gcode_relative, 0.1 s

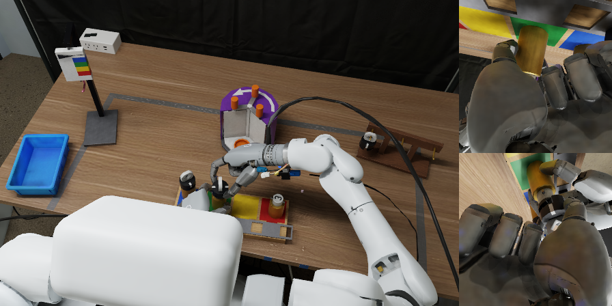R 403 15 129, -45 41 -79, -74 -67 7, 40, tips -23 -131 245, -20 -184 246, -3 -139 141, 17 -141 135, 35 -148 125. L 406 23 55, 54 -31 -78, 58 81 8, 35, tips -62 143 224, -62 192 226, -30 149 127, -9 151 124, 10 157 116. Camera -168 -104 1093, 58 10 -81, 17 -98 0

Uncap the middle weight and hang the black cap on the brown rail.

T1 G91 G1 X0.0 Y-0.1 Z-0.3 A0.0 B0.0 C0.0 S0.0
T2 G91 G1 X0.0 Y0.0 Z0.0 A0.0 B0.0 C0.0 S0.0
